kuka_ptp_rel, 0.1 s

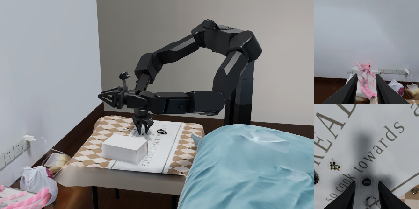R joints -62 13 96 -63 -51 38 61, 442 -33 17, 0 -1 -100, 99 13 0, 36. L joints 55 -26 -9 45 32 -41 -10, 711 299 360, 87 -50 5, -50 -87 0, 29. Camera 977 1693 832, -32 -88 -34, -94 34 0

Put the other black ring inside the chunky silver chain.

R: PTP_REL {A1 0.02, A2 0.01, A3 -0.07, A4 0.04, A5 -0.02, A6 -0.08, A7 0.07}
R: GRIP(28.2)
L: GRIP(30.0)
